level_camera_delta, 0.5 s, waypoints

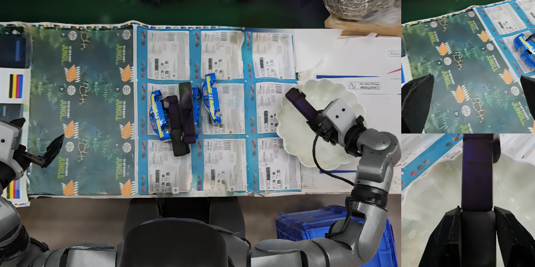R 312 784 131, -45 76 47, 69 -3 72, 29. L -276 674 85, 33 60 73, 93 -6 -37, 80. Camera 872, 5 99 12, 100 -5 0

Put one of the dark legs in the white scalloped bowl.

R536499486503509495471 L500500500
